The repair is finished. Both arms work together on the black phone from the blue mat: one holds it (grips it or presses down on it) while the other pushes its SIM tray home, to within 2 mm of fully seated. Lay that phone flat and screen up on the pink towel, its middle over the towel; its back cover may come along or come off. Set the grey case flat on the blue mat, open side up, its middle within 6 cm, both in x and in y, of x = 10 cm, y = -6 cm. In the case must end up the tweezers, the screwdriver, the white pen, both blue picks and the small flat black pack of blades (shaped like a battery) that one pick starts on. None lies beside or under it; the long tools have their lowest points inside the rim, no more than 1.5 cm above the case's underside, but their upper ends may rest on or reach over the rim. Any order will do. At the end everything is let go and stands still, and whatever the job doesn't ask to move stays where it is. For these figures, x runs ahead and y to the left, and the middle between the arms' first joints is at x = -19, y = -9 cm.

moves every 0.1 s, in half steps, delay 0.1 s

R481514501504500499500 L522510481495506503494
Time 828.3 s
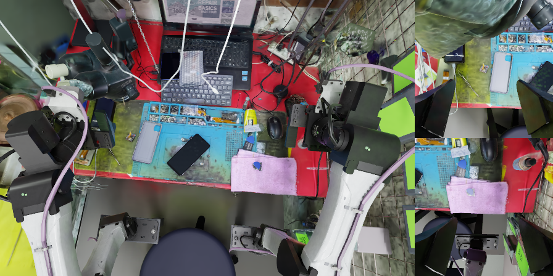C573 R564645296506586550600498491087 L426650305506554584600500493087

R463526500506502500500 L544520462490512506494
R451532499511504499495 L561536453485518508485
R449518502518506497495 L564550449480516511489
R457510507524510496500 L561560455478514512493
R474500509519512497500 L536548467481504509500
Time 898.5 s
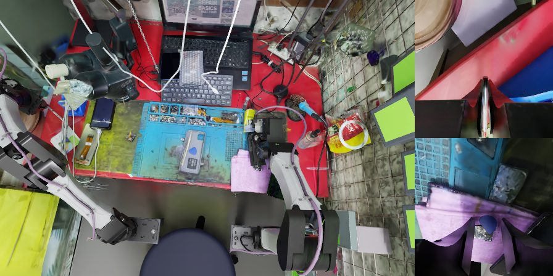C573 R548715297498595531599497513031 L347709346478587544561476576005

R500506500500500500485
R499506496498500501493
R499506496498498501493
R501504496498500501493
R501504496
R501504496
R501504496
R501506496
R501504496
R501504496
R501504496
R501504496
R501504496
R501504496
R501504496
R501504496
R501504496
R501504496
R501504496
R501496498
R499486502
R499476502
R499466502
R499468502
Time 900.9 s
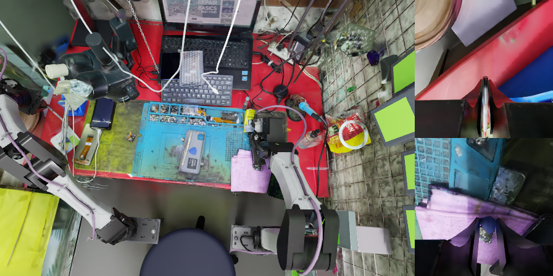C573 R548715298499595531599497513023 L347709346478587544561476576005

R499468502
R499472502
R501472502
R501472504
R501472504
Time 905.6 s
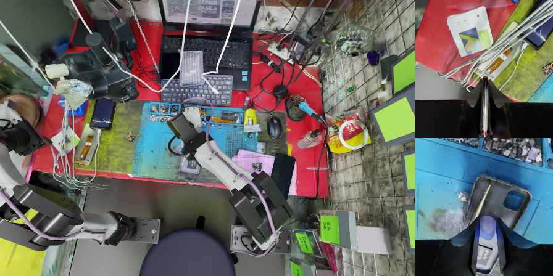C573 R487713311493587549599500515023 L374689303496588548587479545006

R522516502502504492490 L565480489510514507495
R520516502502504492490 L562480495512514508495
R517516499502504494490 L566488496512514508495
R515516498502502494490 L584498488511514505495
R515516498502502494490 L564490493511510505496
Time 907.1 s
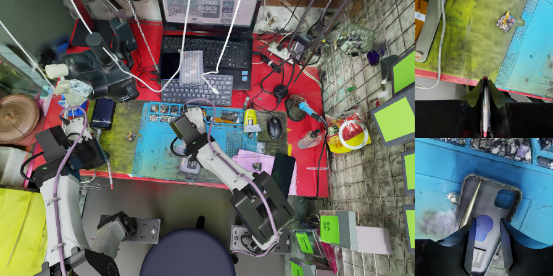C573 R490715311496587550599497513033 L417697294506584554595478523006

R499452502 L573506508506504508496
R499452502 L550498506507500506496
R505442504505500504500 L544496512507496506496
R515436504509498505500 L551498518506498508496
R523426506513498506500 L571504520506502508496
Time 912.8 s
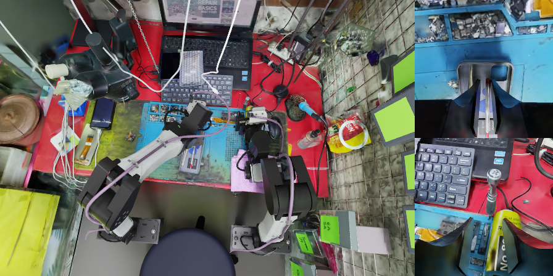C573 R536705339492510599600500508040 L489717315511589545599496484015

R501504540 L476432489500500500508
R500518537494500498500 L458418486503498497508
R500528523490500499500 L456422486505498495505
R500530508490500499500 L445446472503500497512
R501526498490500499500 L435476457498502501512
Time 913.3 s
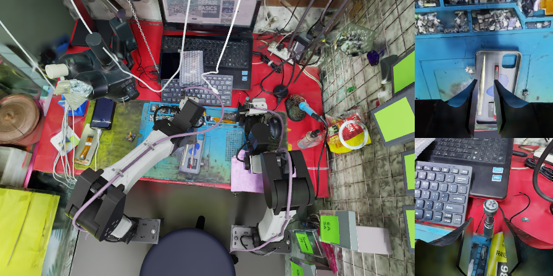C573 R536703347493507599600500508040 L481707314510588547599496487027

R502524494490500499500 L421490447493502502507
R501522496492500500500 L446486462
R499522496492500500500 L451480468499504496512
R499520496492500500500 L450480465501504496512
R499518496492500500500 L434484454499504496507
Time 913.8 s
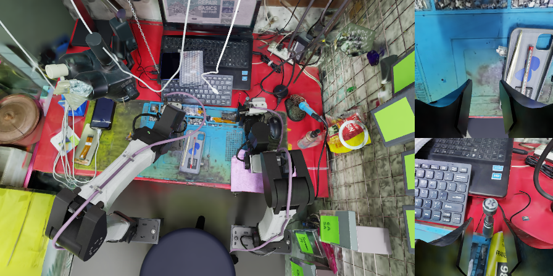C573 R536704347493509599600500507040 L466707307505590544599500489046

R499514496 L455480467
R499508498 L455482467499506496512
L452486464499506496512
L434488454497504497508
L454486464499506498500
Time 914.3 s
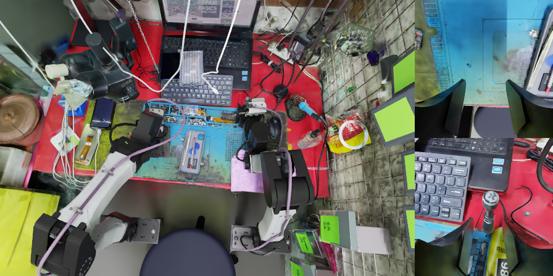C573 R536706346493512599600500507040 L452706300503590544600500493057

R500500500502500501467 L456486465499508498512
R500498500502500501467 L451490461499508498512
R500498500502500501481 L434492452497504497507
R498496501502500501494 L456488463499506496500
R498496499502500501494 L460488464499510496512
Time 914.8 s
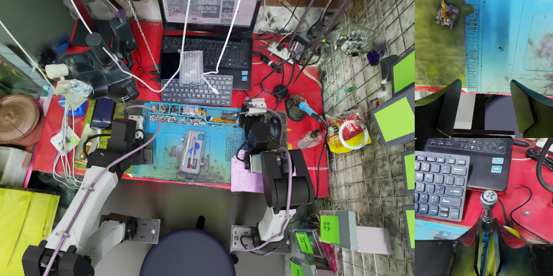C573 R537706346493512599600500507014 L438704295500590544600502496069

R498498499502500501494 L455492460497510495512
L438492454497508497507
L464492465499510496500
L474492468499514496506
L477494471500514494506
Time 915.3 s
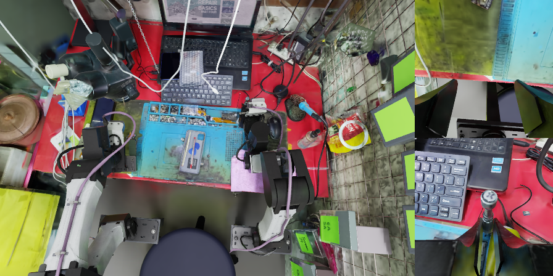C573 R537706346493512599600500507014 L427703289499590543600503497083

L477494473500510494500
R500484500 L493494481502510494500
R501474502 L511494489502512494500
R501470502 L518496495502512494500
R501462502 L518494497502508494500
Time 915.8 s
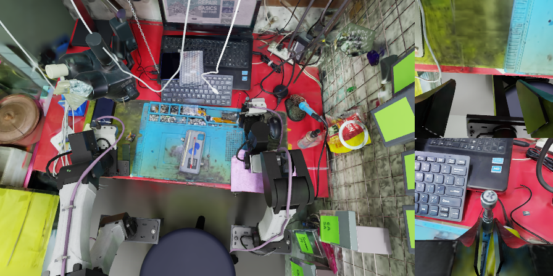C573 R537706346493512599600500507014 L422703286499591542600503495086

R499456502 L518494497502506492500
R499452502 L516494496502506492500
R499448502 L513494497504504495500
R499446504 L511496499
R499448504 L506498500
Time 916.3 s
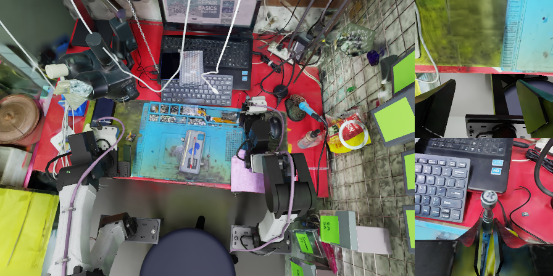C573 R537704346493513599600500507014 L423702285502590543600501493086

R501454504
R501456504
R500460506
R500460506506500500490
R500458506508500500490
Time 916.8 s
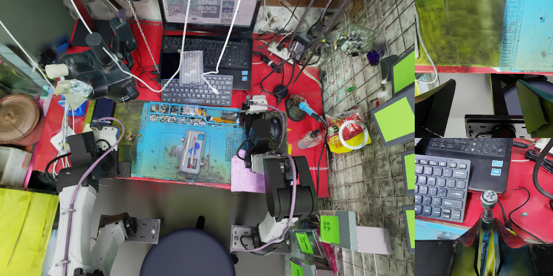C573 R537703346493515599600500507014 L423702285503590543600500493086

R500456506508500500490
R498460506508500500490
R499476504
R500496500
R502506499
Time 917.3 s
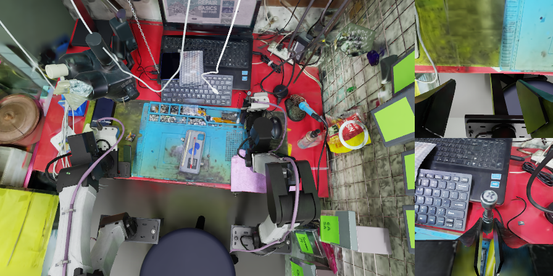C573 R537697347493510599600500507014 L423702285503590543600500493086

R501506498
R501506498
hold
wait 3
R490506485489500501490
R478508469481502501490
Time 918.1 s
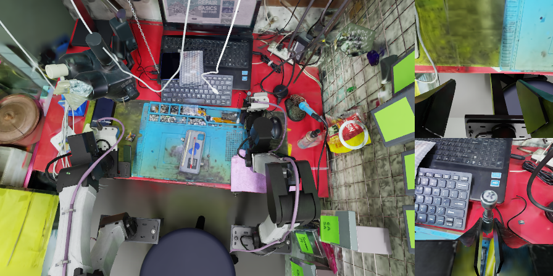C573 R537698347493512599600500507014 L424702285503590543600500493086

R472510453473504501490
R462514442466506501490
R469532433460510503490
R476550429452512501490
R479558426450514500490
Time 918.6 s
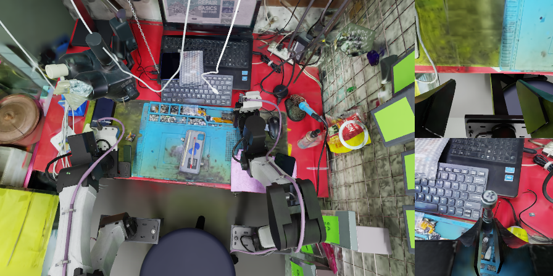C573 R528694339491524597600501509014 L424702285503590543600500493086

R479556426450514500490
R478546429452514501490
R477534433454516502490
R477524435456516500490
R475522433456516500490
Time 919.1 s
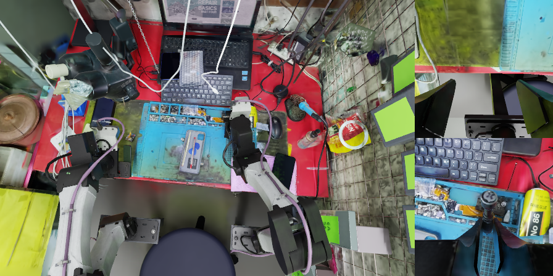C573 R520699328493549587600503506014 L424702285503590543600500493086

R475526426454516500490
R476528423452518499490
R475528418451518499490
R474526414449518498490
R473528411447518496490
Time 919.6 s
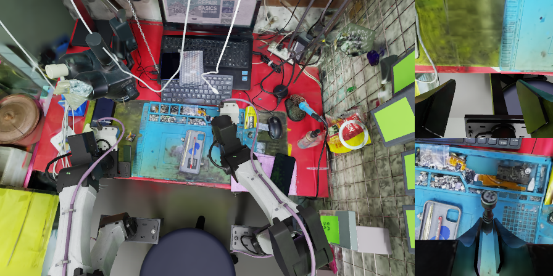C573 R511701316494569572600506502014 L424702285503590543600500493086

R472534407443518494490
R471544405438518493490
R474552401432518489490
R471552403430518491490
R469548404430516491490
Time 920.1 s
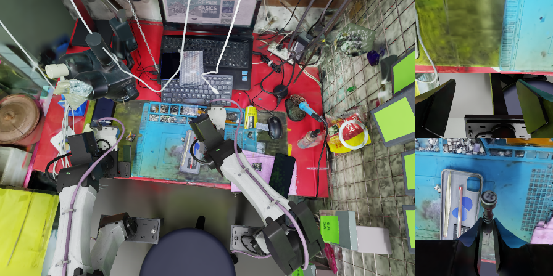C573 R500702305497587550600506495014 L424702285503590543600500493086

R471542419428516490490
R473540432428514490490
R478546452430514491490
R484554462430514489490
R498574462443512488490
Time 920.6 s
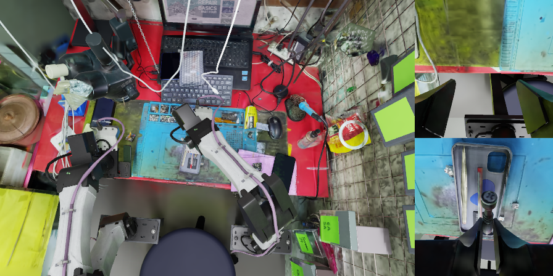C573 R489707303498598520599505489014 L424702285503590543600500493086

R511590460454510487490
R525560461466508486490
R525524476474506489490
R525514478478506490490
R525516476479506488490
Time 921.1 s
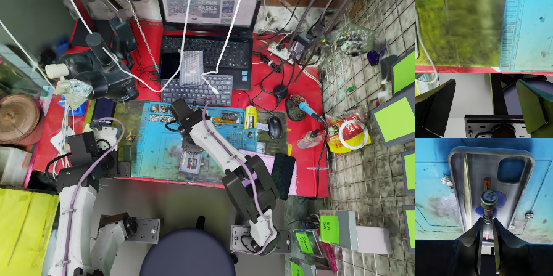C573 R488713304498599510599503487014 L424702285503590543600500493086

R525520470479504488490
R524522467479504488490
R523522469480504488514
R523522469480504488507
R521518471482504489505
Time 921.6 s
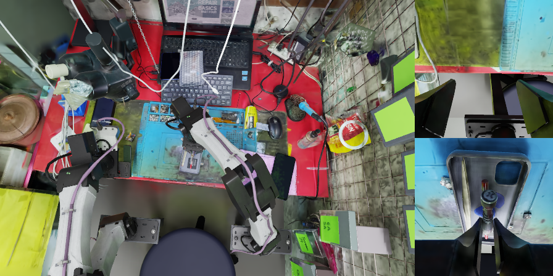C573 R489714303500600507599501486024 L424702285503590543600500493086

R517510478486502492500
R511504484491502495500
R508504488495502496500
R507504491
R504504495
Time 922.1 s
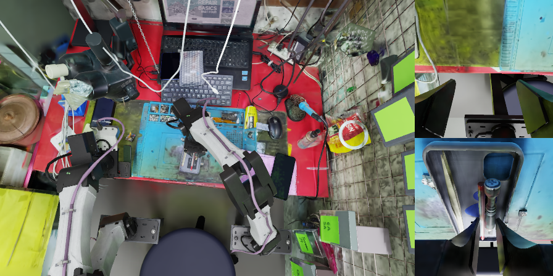C573 R490715301503600501599497485022 L424702285503590543600500493086

R503504497
R503478497
R503452497
R514428487507498498511
R524408482515496500511
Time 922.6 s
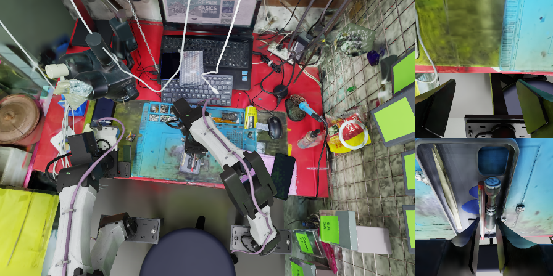C573 R491713300505600498599495485025 L424702285503590543600500493086

R541410466527494501529
R557418454535490500522
R552444463534490497513
R540460484536490498522
R528470495535488500522
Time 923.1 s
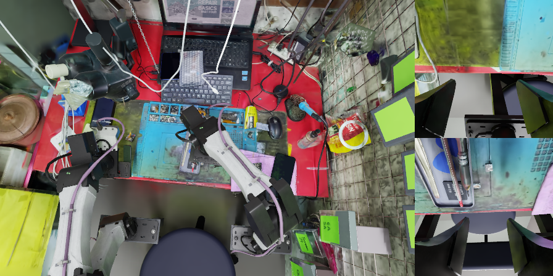C573 R501701289506600508599496484062 L424702285503590543600500493087

R525474492535488500513
R521470498535488502500
R512470510532488503500
R509474513529488502512
R507480512527490501512
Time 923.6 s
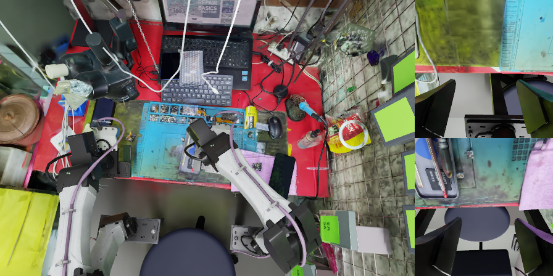C573 R507698284507598517599495486079 L424702285503590543600500493087

R508480508525490501508
R506478510527490501500
R506476510527490501500
R506478510525490501500
R504480514524490503500
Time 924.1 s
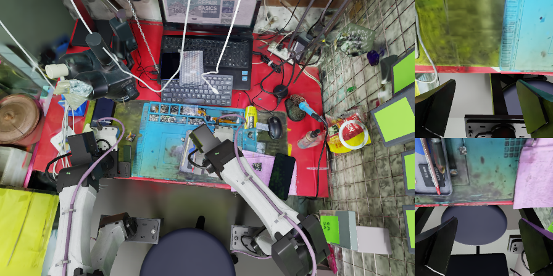C573 R509697281508597521599495487086 L424702285503590543600500493087

R500482516522490502500
R497484518520490502500
R494484521520492502500
R494484521518492503500
R494484521518492503500
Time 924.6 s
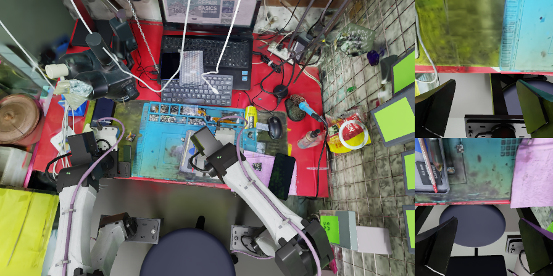C573 R510697281508597524599495488086 L424702285503590543600500493087

R495486517516492502500
R496490513512494501500
R498496508506498500500
R499500504
hold
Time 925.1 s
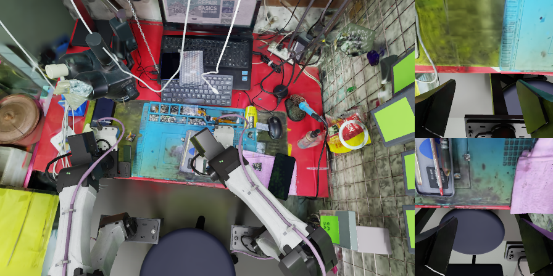C573 R509695283506595531600497491086 L424702285503590543600500493087

hold
hold
R509502507499490502500
R518504516499482502500
R532504528501468504495
R540502536500458506495
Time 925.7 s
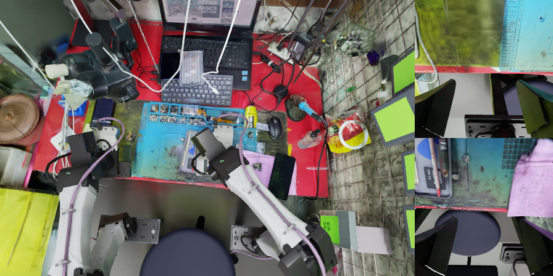C573 R512696285506595532600495498086 L424702285503590543600500493087

R541500540502450509493
R536500541504442509500
R534500541503440511494
R532498540503438511495
R532498542504436514493
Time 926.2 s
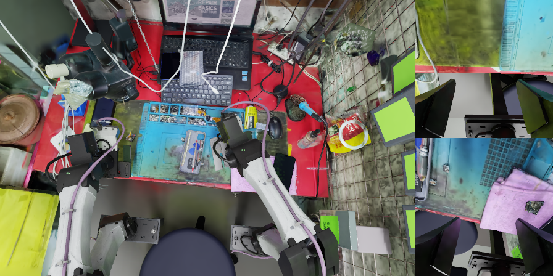C573 R524697293496595532597496524075 L424702285503590543600500493087

R531500544504436514500
R530502548504436516494
R528502549504436516500
R526496555508434517494
R526490557510434517500
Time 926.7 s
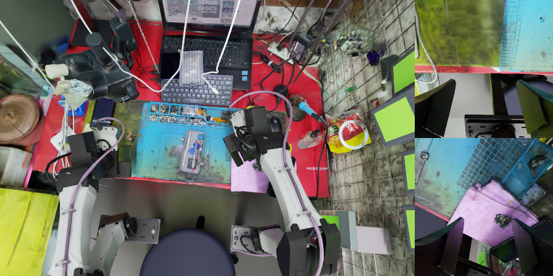C573 R534698300482594529584499555067 L424702285503590543600500493087

R529488554509436519494
R529492545505436520500
R531494538503438519493
R530494533502438521495
R529494531502438521494
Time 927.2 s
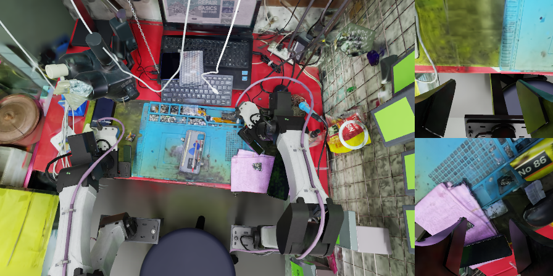C573 R544698312469592526561498579057 L424702285503590543600500493087

R527494530502438523500
R521494529500438523494
R520496526498440520495
R512496524497440518494
R507498521496442515500
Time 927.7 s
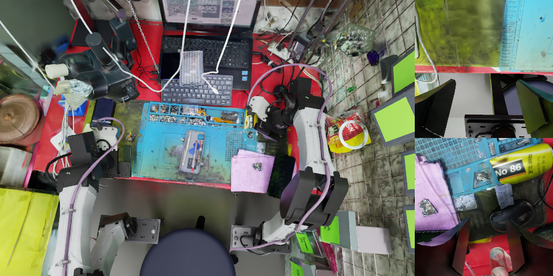C573 R553698322459590516529496596049 L424702285503590543600500493087

R490502520493448510495
R479508515492456508500
R474510505490464506500
R478518498488476505500
R481520495488484505500
